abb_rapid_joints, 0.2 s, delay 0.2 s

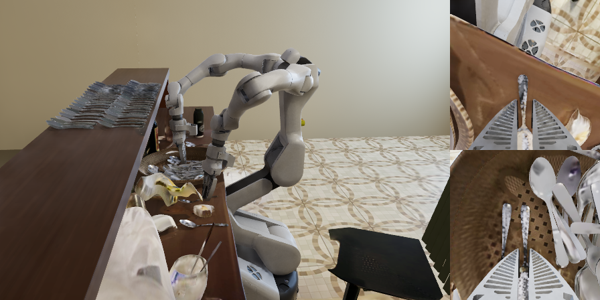R joints 12 -32 -129 -66 -7 50 50, 504 -210 23, -10 1 -99, 15 99 0, 18. L joints -21 52 141 -133 26 21 -59, 408 202 17, 23 10 -97, -38 93 0, 27. Camera 488 1785 814, -10 -93 -34, -99 10 0
T_ROB_R: MoveAbsJ [12.0,-32.3,-128.6,-65.7,-7.3,50.1,50.4], vmax, fine, tool0;
T_ROB_R: g_MoveTo 17.8;
T_ROB_L: MoveAbsJ [-21.0,52.4,141.1,-133.4,26.0,20.8,-58.9], vmax, fine, tool0;
T_ROB_L: g_MoveTo 27.3;

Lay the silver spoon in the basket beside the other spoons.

T_ROB_R: g_MoveTo 19.3;
T_ROB_L: MoveAbsJ [-21.4,52.8,141.6,-133.9,26.4,20.9,-58.8], vmax, fine, tool0;
T_ROB_L: g_MoveTo 29.0;
